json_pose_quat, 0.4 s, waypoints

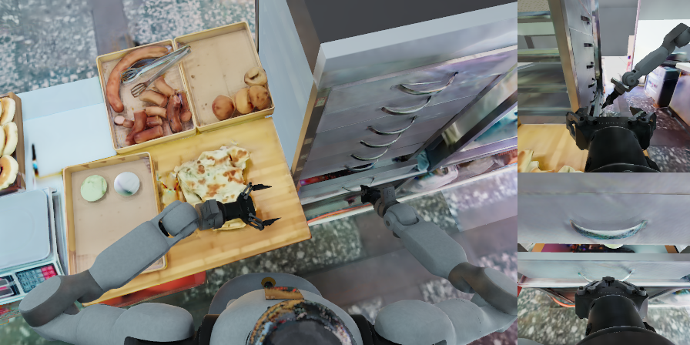R 484 -359 -141, 60 15 -79, 24 -97 0, 0. L 349 -8 162, 26 -90 -34, -96 -27 -1, 99. Camera 91 46 1241, 31 0 -95, -1 -100 0
{"right": {"position": [0.484, -0.359, -0.141], "rotation": [0.041, -0.939, -0.113, -0.324], "gripper": 0.000}, "left": {"position": [0.349, -0.008, 0.162], "rotation": [0.345, 0.651, -0.496, 0.459], "gripper": 0.099}}

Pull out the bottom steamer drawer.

{"right": {"position": [0.409, -0.378, -0.150], "rotation": [0.038, -0.944, -0.116, -0.307]}, "left": {"gripper": 0.100}}
